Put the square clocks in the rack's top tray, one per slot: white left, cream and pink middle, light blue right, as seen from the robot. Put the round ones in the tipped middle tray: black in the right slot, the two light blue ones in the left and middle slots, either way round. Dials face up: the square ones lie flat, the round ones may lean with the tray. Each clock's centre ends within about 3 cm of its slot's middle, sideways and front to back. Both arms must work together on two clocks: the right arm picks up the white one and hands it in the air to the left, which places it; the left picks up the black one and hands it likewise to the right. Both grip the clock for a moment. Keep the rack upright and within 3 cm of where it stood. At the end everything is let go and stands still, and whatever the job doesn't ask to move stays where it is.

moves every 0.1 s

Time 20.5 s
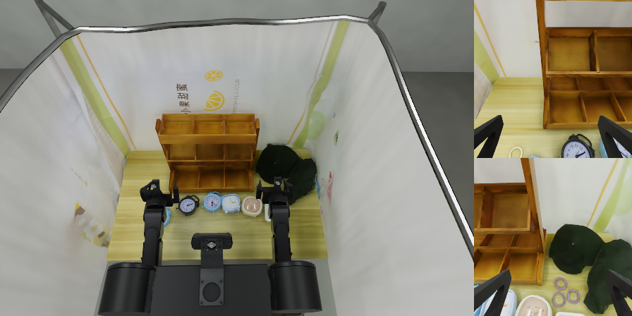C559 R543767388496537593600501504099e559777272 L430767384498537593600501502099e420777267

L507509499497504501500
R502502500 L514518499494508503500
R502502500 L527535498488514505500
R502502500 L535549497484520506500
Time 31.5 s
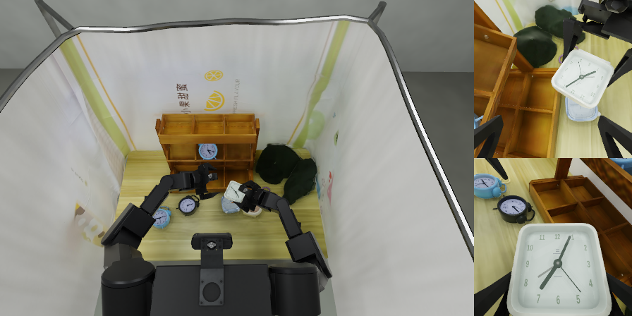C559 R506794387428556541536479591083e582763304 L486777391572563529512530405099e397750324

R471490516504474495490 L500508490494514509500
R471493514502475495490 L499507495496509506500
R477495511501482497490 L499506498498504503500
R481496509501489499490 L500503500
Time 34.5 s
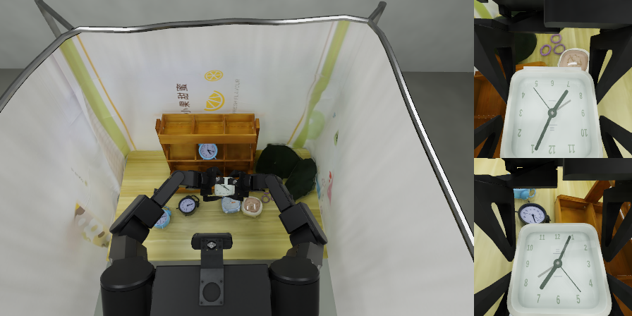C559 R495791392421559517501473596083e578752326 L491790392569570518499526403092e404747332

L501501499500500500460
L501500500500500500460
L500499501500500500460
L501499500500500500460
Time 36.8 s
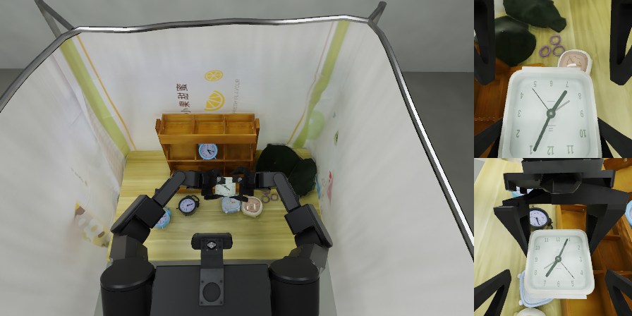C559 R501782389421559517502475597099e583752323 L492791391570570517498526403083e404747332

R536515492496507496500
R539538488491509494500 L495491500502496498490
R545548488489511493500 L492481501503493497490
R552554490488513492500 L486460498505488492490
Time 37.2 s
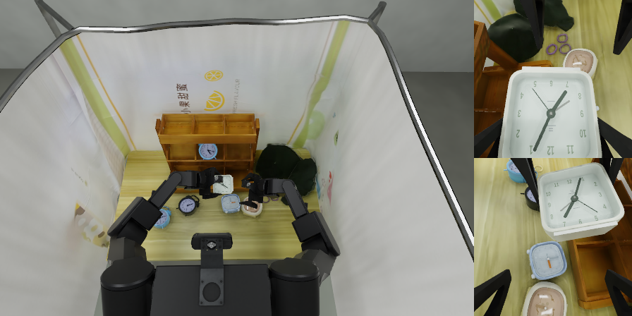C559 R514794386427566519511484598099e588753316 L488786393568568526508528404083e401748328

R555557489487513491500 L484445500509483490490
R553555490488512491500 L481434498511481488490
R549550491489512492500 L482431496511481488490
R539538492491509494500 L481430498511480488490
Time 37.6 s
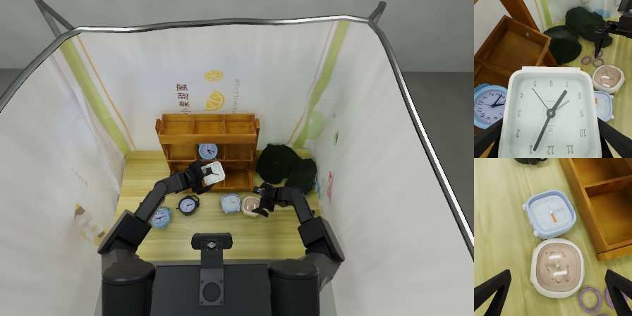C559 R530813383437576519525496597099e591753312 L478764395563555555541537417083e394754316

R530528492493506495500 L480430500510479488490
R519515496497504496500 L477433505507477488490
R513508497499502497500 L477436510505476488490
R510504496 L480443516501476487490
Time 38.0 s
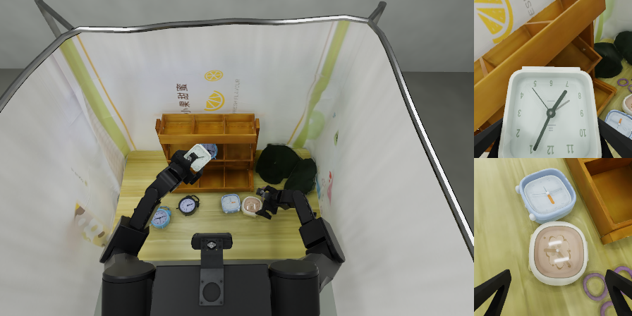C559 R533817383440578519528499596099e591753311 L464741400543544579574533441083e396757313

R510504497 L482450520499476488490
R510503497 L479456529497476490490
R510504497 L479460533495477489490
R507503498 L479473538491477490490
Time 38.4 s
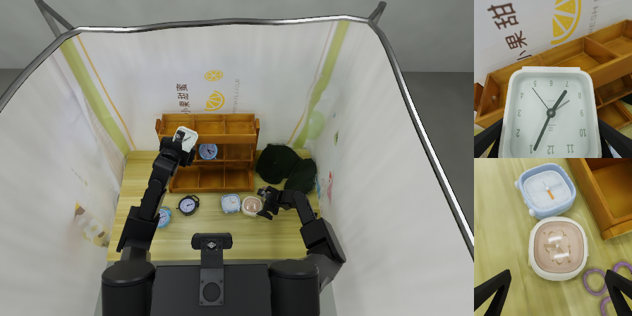C559 R535818382441578519529499596099e592753311 L453727410518547586594518471083e407757323

R504502499 L480485541487478490490
L483493541486481490490
L485496540486482491490
L489500529489487494490
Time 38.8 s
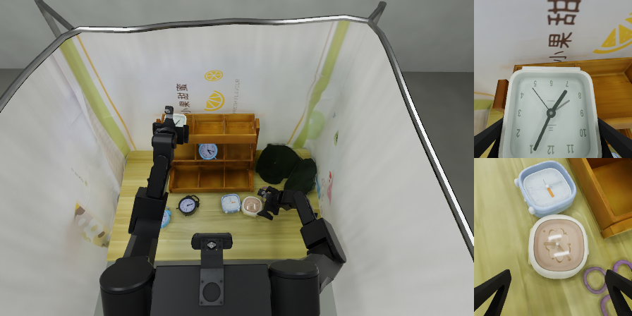C559 R535818382441579519529499596099e592753311 L444724425501562579600503497083e416749336

L496501521492493495490
L499501510496496497490
L503499505
L505498501
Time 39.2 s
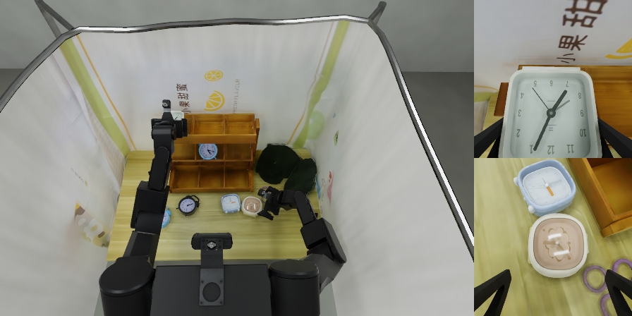C559 R536818382441579519529499596099e592753311 L442725429498566575600501502083e418746339

L506497500
L505496500
L505497501
L504497501
L501497500
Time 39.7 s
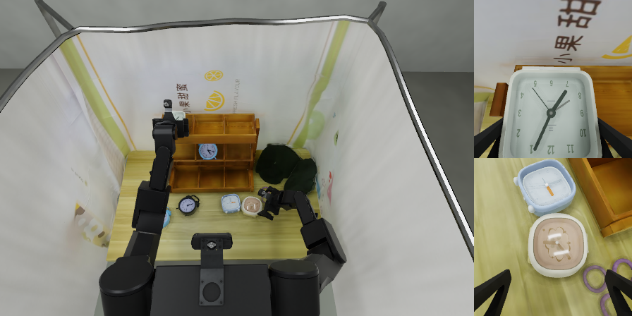C559 R536818382441579519529499596099e592753311 L443725429499566575600500502083e419746339

L500497500
hold
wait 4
R496507501 L499503508498500500490
R493515503 L499505516496500500490
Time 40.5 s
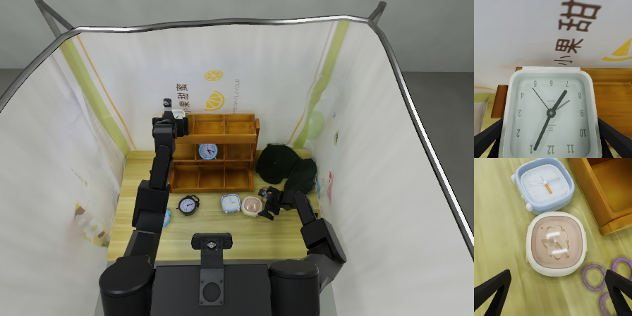C559 R537820382442579520530498595099e592753311 L443724430498567575600500502083e419745340

R488521504 L498513522493500500490
R482524503 L498519522491501500490
R475518508 L499527513491501499490
R475515510 L499528504493500499490
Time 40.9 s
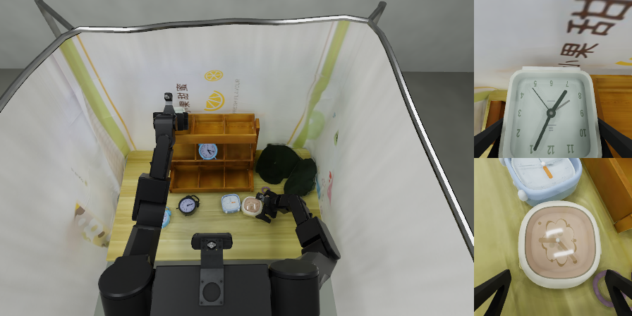C559 R534830383442579519530499595099e587755314 L441730437498573569600501503083e420741344

R475510510 L502528498494501499490
R474506509 L503527496495501499490e494506494
R477500509 L503526495495501499490e493505494
R480497509 L499522495496501502490
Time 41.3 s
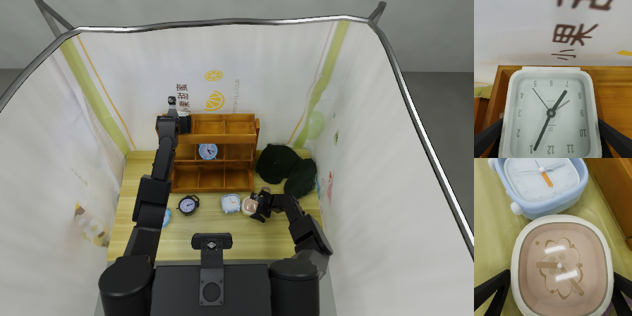C559 R528833384442579519530500595099e582756317 L444735437500575566600499501083e420742343

R486496508 L494514497
R489496506 L494510498
R490496505 L495509498
R490496505 L495509498
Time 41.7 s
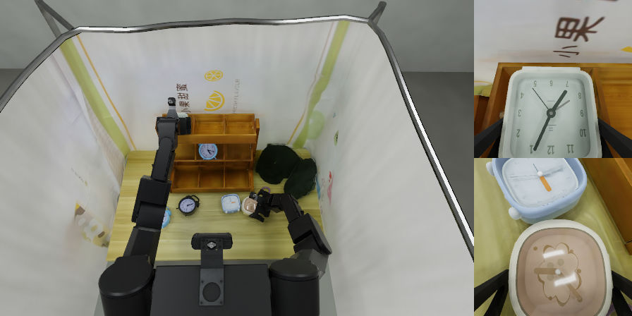C559 R527833385442579519531500595099e581756318 L443737436499576565600500501083e419742343

R490496505 L496508498
R490496505 L498505499
R491496504501499501460 L500501500500500499514
R495497502500500501460 L500500500500500499510
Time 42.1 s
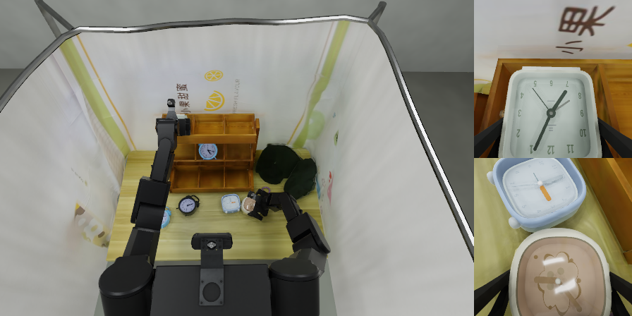C559 R525833386441579519530499595092e580756319 L443738436499576564600500501087e419742342

R499499501500500501460 L500500500500500500509
R499499501500500501460
R500499501500500500460
hold
R499488500 L500491495
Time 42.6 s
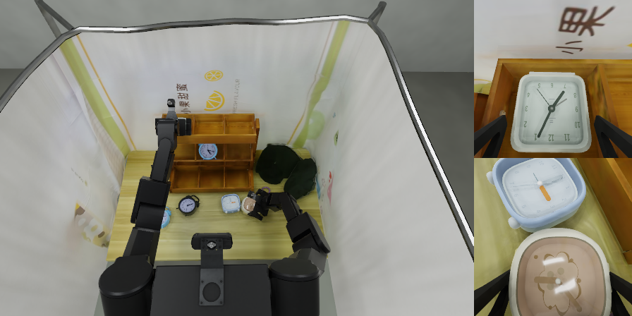C559 R525832386442579518530500595092e581756319 L443738436499577564600500501091e418742342

R499478500 L500482490
R498458502502501502490 L498466483503500500500
R501444501503501502490 L497458477506500500500
R499436505510504504490 L490473476514500501509
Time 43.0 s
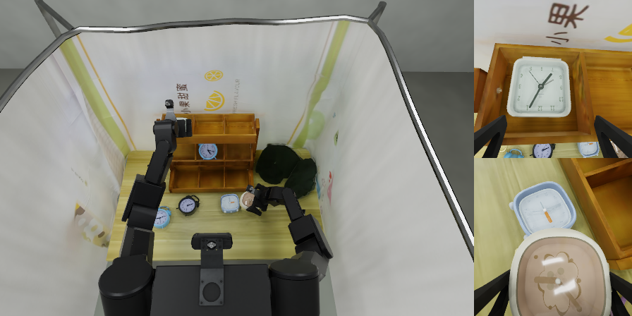C559 R523816387442579520532499595092e583757314 L443730428502575566600496502093e410740340

R493432509515507506490 L472490478521500511509e450504473
R483432508520508508490 L483527467520502500505e467538449
R479433510523510509490 L488551460519505501500
R479433509524511509490 L483557455511503501500
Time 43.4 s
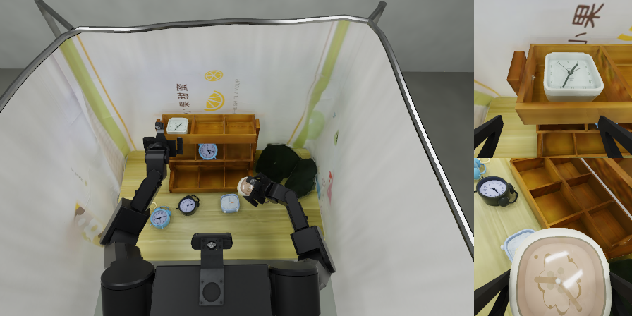C559 R519791393440564549547479585092e584762304 L434741417499553585600501500099e395749322

R474432508524510510490 L479550457505500500500
R471431507523510511490 L486542461500501500500
R474432508523511511490 L490546459493501500500
R476433509522511510490 L489549459490501500500
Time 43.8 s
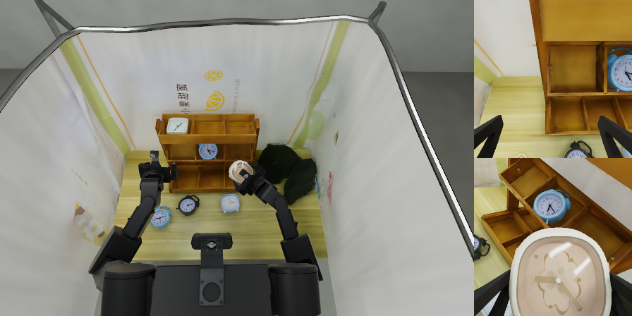C559 R509764399444535575565462566092e574768300 L428762400500557582600501500099e388758300

R476435509520511510490 L489551459489501500500
R475436512517513510490 L488549461490500500500e493508458
R474437515513514510490 L489550460490501500500e495507459
R468436521508515510490 L490552460489500499500
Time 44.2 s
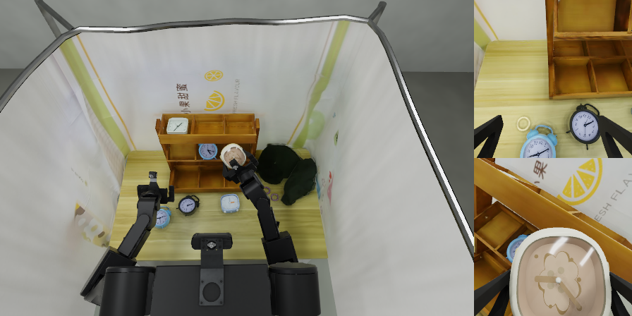C559 R501742406461514591582460541092e555772305 L424783384501568573600500498099e385760284

R465437525504516510490 L487553460488500500500
R463450528494515511490 L485552461489500501500
R465466531485515511490e446472551 L483555460488500502500
R471483531481513509490e461467549 L486554461488500501500
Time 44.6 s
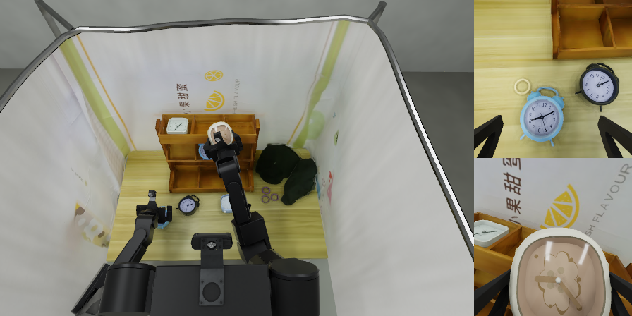C559 R488723417482522596595479523092e530766321 L420803368502579562600500497099e383760272

R481494518490505501490e488479530 L490531478493499501500e500500485
R495503507497501500490e505493511 L495511492497499500500e502501494
R492507510488505502490 L495518488497500500500
R498506511489506501490e499485519 L497517489497500500500e501500494
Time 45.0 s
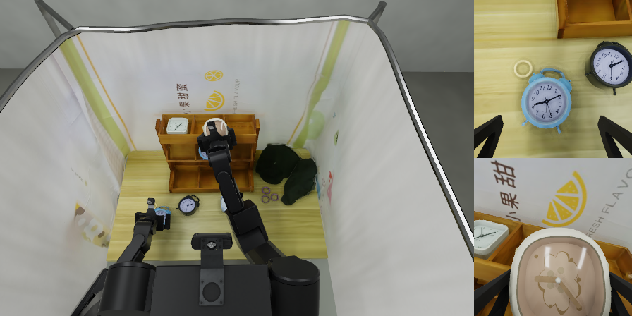C559 R484724422488536593597485518092e527759330 L418811363502582558600500497099e382759268

R494494508e507488516 L497514490496499500500e501501496
R498498500e516495509 L500504498e501501499
R500505511490505502490 L500507495498500500500
R500503512490505502490e501482519 L500507495e501501498
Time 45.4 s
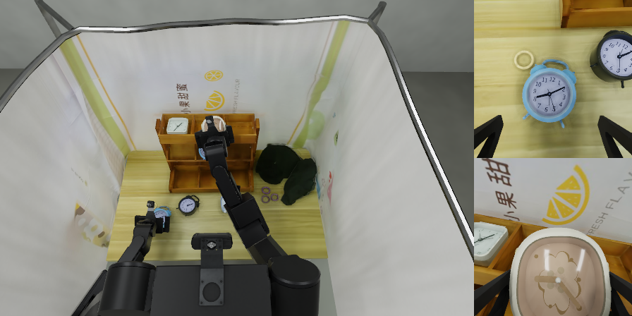C559 R482723424491543590598488516092e527754336 L417814361501583556600500497099e382759267

R494495508e506485516 L500506496e501501498
R492501509490504501490 L499511492498500499500
R500505511490506501490e500480518 L500510493e501500497
R498498509497502501490e507484515 L499508494e501501497
